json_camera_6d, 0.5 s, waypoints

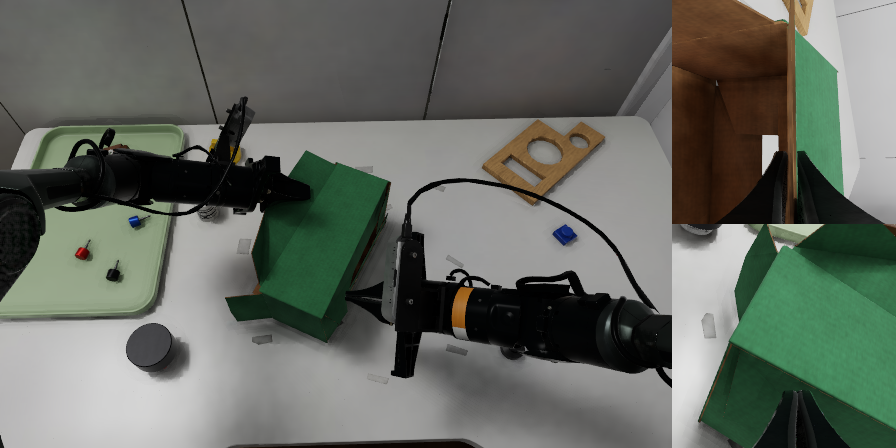R 26 90 601, -80 -1 60, 10 -99 11, 0. L -48 -46 693, 90 5 42, 42 -31 -85, 2. Camera 698, 0 -53 -85
{"right": {"position": [0.026, 0.090, 0.601], "rotation": [-0.589, -0.146, -0.795, 0.096, -0.989, 0.110], "gripper": 0.000}, "left": {"position": [-0.048, -0.046, 0.693], "rotation": [-0.084, -0.950, 0.301, 0.419, -0.308, -0.854], "gripper": 0.002}}

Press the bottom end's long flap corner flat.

{"right": {"position": [0.003, 0.122, 0.645], "rotation": [-0.594, -0.153, -0.789, 0.115, -0.988, 0.105], "gripper": 0.001}, "left": {"position": [-0.050, -0.046, 0.693], "rotation": [-0.089, -0.946, 0.311, 0.424, -0.318, -0.848], "gripper": 0.000}}
